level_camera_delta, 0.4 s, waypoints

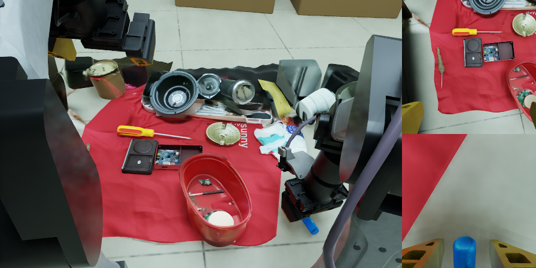R 218 537 389, -6 99 13, 94 1 35, 37. L -134 224 431, 3 87 50, 100 2 -9, 94. Camera 551, 2 66 76, 100 -3 0

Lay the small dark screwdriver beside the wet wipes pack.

R501498504501501501501 L500500500
